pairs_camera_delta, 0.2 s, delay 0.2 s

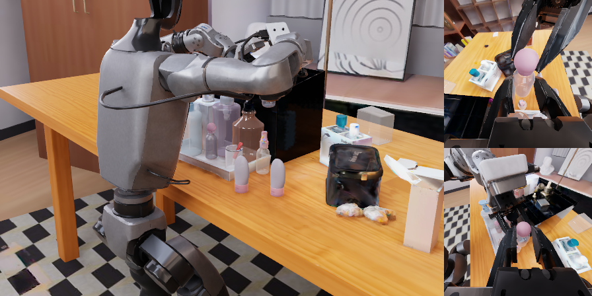R 111 -179 1249, -22 7 97, 96 -14 23, 23. L 110 -143 1274, 68 63 -38, -67 33 -66, 29. Camera 530, 1 -94 -35

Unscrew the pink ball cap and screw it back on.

R: position x=+6 y=-2 z=+2 rotation rx=-0.4 ry=+2.6 rz=+2.2 grip=-12 | L: position x=+6 y=-2 z=+2 rotation rx=-0.1 ry=-3.9 rz=-1.3 grip=-12
